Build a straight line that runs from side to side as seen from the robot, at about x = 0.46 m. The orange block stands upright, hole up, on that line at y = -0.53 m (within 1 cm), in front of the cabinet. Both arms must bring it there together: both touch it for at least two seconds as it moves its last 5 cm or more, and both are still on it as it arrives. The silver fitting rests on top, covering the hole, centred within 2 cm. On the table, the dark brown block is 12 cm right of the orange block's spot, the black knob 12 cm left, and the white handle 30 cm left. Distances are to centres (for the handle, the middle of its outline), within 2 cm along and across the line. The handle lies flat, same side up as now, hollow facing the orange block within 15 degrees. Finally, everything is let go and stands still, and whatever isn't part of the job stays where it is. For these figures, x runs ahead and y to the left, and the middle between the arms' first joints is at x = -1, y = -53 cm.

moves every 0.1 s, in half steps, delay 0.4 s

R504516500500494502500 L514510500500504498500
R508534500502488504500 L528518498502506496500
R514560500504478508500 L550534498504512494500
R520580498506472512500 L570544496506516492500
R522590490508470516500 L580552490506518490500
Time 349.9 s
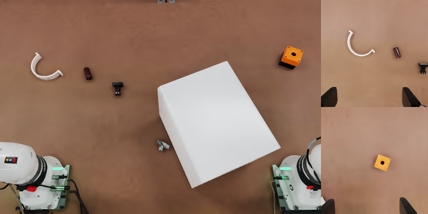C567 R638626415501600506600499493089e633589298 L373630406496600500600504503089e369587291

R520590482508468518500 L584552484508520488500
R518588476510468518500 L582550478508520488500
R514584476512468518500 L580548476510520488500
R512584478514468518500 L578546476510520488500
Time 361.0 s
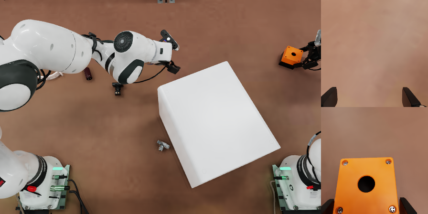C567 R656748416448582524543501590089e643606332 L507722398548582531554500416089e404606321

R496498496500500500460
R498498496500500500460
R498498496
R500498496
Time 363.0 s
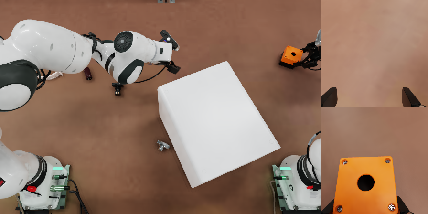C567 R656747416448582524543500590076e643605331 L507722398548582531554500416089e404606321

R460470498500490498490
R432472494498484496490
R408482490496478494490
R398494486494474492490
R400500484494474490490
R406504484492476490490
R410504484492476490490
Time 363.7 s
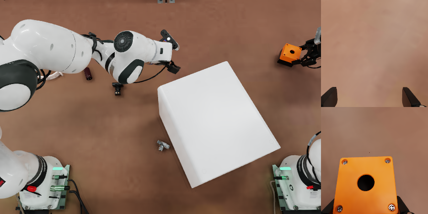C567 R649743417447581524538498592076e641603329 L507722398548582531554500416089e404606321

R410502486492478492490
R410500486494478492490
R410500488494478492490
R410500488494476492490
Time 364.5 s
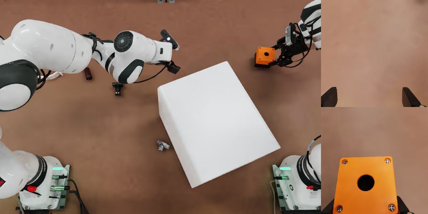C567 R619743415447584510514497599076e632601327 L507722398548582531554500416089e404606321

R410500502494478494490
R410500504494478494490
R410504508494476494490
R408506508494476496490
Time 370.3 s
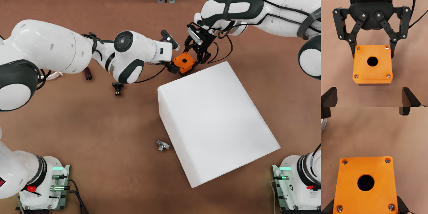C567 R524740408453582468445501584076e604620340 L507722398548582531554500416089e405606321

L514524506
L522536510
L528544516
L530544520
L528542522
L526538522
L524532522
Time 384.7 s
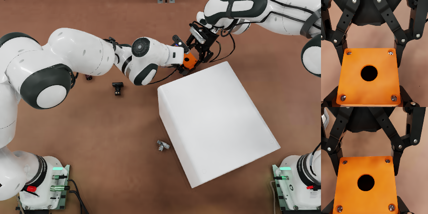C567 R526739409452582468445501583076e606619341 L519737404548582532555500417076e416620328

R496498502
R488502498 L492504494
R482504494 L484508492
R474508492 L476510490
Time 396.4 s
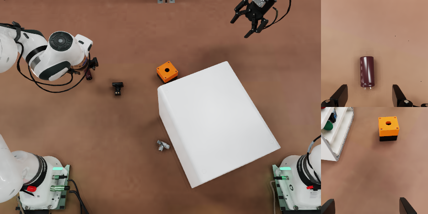C567 R576707425449580469448500585089e627607335 L405736397490595529594500533065e380591306

R526500494504494492500 L496480498
R524500494504494492500 L496480498
R524502494504494492500 L496480498
R520498496504494494500 L498480498
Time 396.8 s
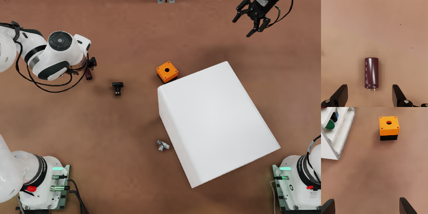C567 R577706425449580469448500585089e627607335 L403736397489595528593501536065e380591306

R514496496 L500486496
R508496496 L502492496
R502498494 L502500496
R500500494 L502504498
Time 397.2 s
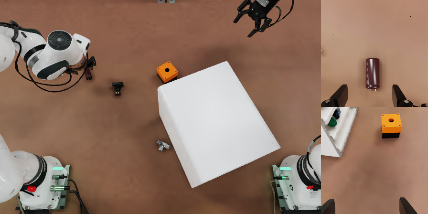C567 R580707425452582468446500584089e627607335 L402734397488595529593500536065e378591304

R498504494 L502506500
R498504494 L502504502
R500504494 L500504504
R500504496 L500504504
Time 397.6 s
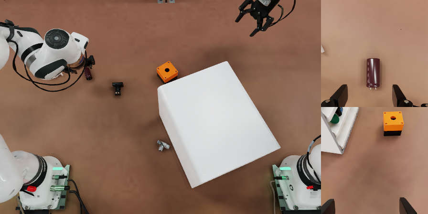C567 R581706425452582469445500584089e627607334 L402733397489595528593500536065e377590303

L498504504
L498504504
L500504504
L500504504
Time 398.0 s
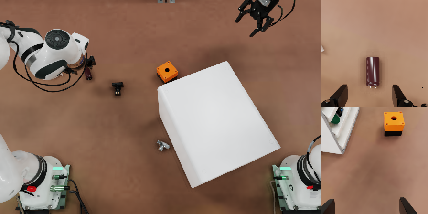C567 R580706425452582468445500583089e627607334 L403733396489595528593500536065e377590303

L500504504
L500504504
L500504504
L500504504
L500502504
L502502506
L502500506
L502498506
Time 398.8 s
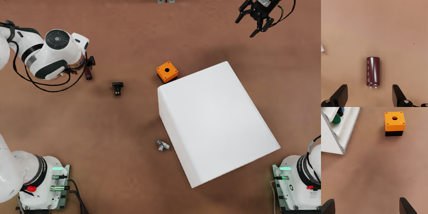C567 R581706424453582468445500583089e627606334 L402733396489595528593500536065e377590303

L502498506
L502498506
L502500504
hold
hold
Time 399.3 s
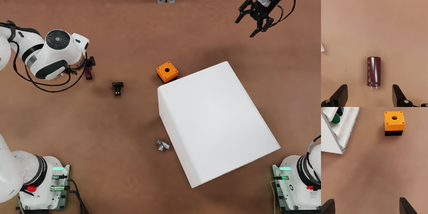C567 R581706425453582469445500583089e627606334 L402733396488595528593501536065e377590304

hold
hold
hold
hold
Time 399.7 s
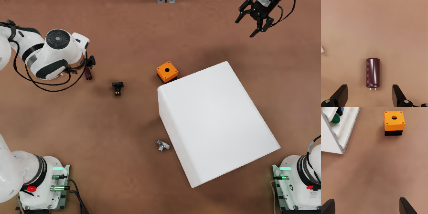C567 R581706425453582469445500583089e627606334 L403733397489595529593500536065e378590304

L500516506
L498534512500498500500
L496554518
L490570524
L492558520
L492556520
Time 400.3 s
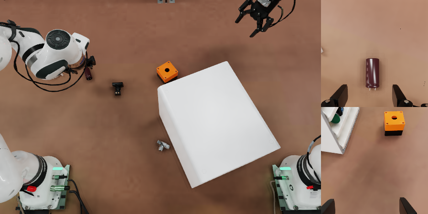C567 R581706425453582469445500583089e627606334 L403735397489595529593500536065e381591306

L494548520
L494536516
L494532514
L494528512
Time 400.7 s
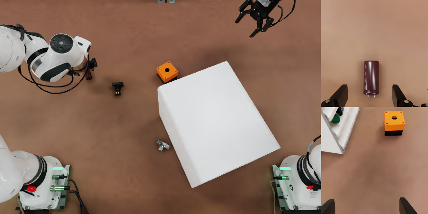C567 R581706425453582469445500583089e627606334 L402743399488595529593500537065e386594311

L494524512
L496518510
L496516508
L496514508
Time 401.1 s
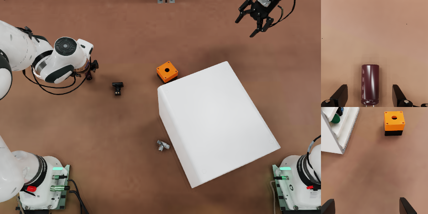C567 R581706425453582469445500583089e627606334 L401749402488595529593501537065e392598317

L496514508
L496514506
L496514506
L496510506
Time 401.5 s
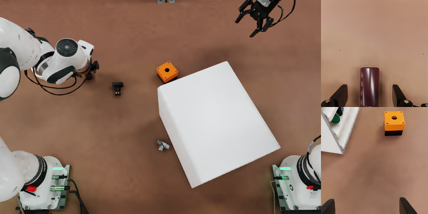C567 R581706425453582469445500583089e627606334 L401751402488595529593501537065e393600319

L498504504
L498500504
hold
hold
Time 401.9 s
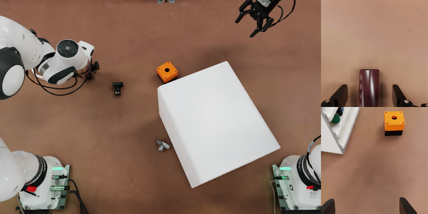C567 R581706425453582469445500583089e627606334 L401754403488595529593501537065e394601321

hold
hold
hold
L500498498500500500460
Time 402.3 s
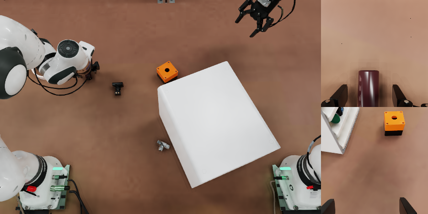C567 R581706425453582469445500583089e627606334 L401754403488595529593501537065e395602321

L500498498500500500460
L502498498500500500460
L502498498500500500460
L502498498500500500469
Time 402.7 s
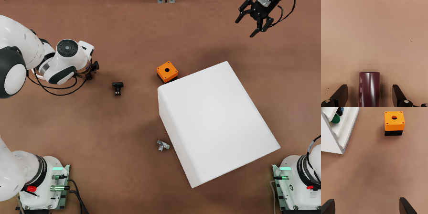C567 R581706425453582469445500583089e627606334 L400754404488595528593501537065e395602321

L502498498500500500470
L500498498500500500470
L500498498500500500470
hold
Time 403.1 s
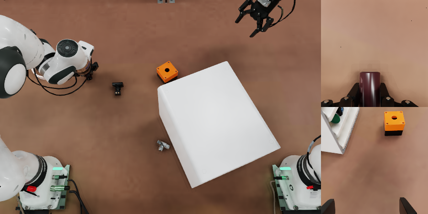C567 R581706425453582469445500583089e627606334 L400754404488595528593501537030e394602321

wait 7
L498480498
L498464498
L498420498
L498382494
L514362490498506500490
L532354486496514500490
L556396480492526500490
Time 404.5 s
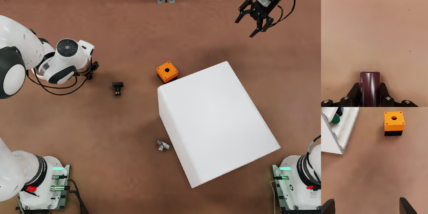C567 R581706425452582469445500584089e627606334 L401752404488595529593500537030e392599319

L576440478490534500490
L588480480488538502490
L594502486488540504490
L594508496488540506490
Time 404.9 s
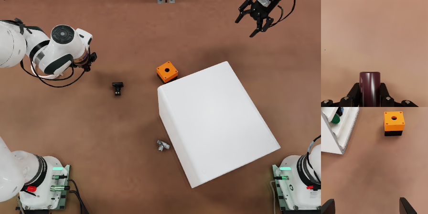C567 R581706425452582469445500584089e627606334 L405733406489595529595501532030e384593310

L596508506490542506490
L596510514492542506490
L596512518492542506490
L594514518494540506490
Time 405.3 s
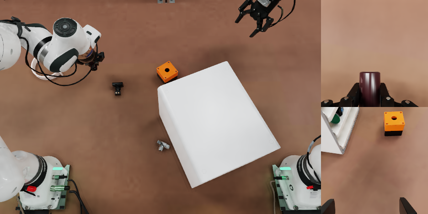C567 R581706425452582469445500584089e627606334 L419729401497597525599500511030e382591305

L594516520494540506490
L594516520494540506490
L596516520492540504490
L596514520494540504490
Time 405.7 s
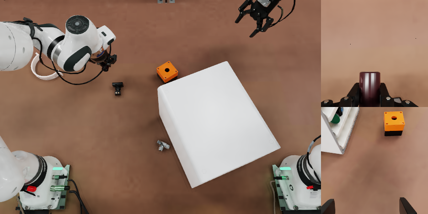C567 R581706425452582469445500584089e627606334 L434728400502597522599501489030e386592306

L598514520494542502490
L598516518494542502490
L598516518494542502490
L598516518494540502490
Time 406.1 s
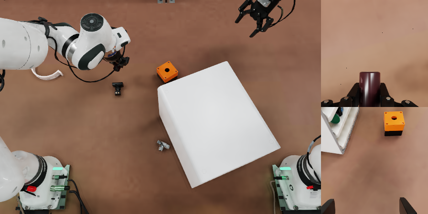C567 R581706425452582469445500584089e627606334 L450728400506598519594501465030e392595309

L600516518496540500490
L602516518496540500490
L604518518496540498490
L604518518496540498490
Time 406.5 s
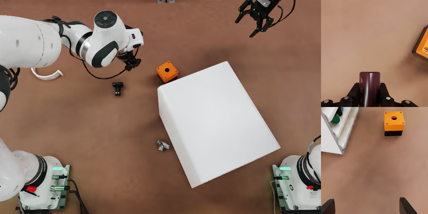C567 R581706425452582469445500584089e627606334 L462728399510598517585500447030e396598312

L604518518496542498490
L604518518496542498490
L606518516496540496490
L608518516496540496490
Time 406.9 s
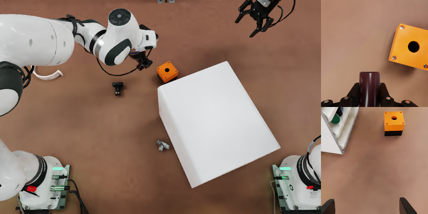C567 R581706425452582469445500584089e627606334 L477728399514598514572499430030e400601316

L608518516498540494490
L608516516498540494490
L608516518498540494490
L606516518498540494490
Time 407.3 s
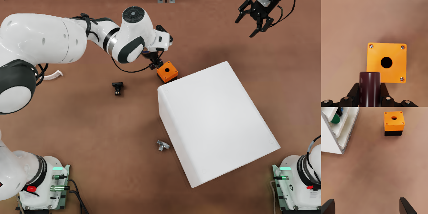C567 R580706425452582469445500584089e627606334 L493728399519598510552499415030e405607321

L608516518500540494490
L608520518500542492490
L608524520502542492490
L598540522502540492490
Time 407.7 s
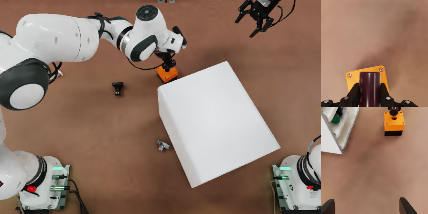C567 R580706425452582469445500584089e627606334 L508728398524597507532499405030e410613325

L590554524502538492490
L570574526502526496490
L552588526500514498490
L532572526
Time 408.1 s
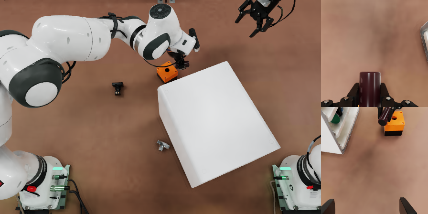C567 R580706425452582469445500584089e627606334 L521729397529596503513499401030e414619329

L520568526
L516560524
L512548522
L512548520
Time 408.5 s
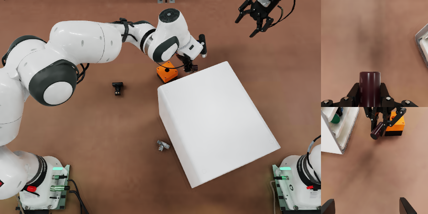C567 R580706425452582469445500584089e627606334 L528738397531595500502499400030e419628333

L512546520
L510544520
L510536520
L510534520
